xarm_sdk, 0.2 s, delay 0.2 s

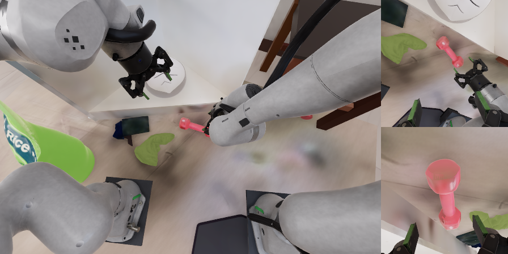R 371 -24 118, 10 36 -93, -96 27 0, 88. L 345 146 418, 4 -20 -98, 70 -69 17, 87. Camera 63 7 824, 36 6 -93, 9 -100 -3
right.set_servo_cartesian([371.2, -24.0, 118.0, -179.9, 22.1, -105.4])
right.set_gripper_position(849)
left.set_servo_cartesian([344.5, 146.5, 417.6, 170.0, 6.2, 44.2])
left.set_gripper_position(843)

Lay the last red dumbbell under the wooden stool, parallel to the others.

right.set_servo_cartesian([368.3, -11.7, 106.6, -179.7, 21.6, -104.2])
right.set_gripper_position(850)
left.set_gripper_position(837)
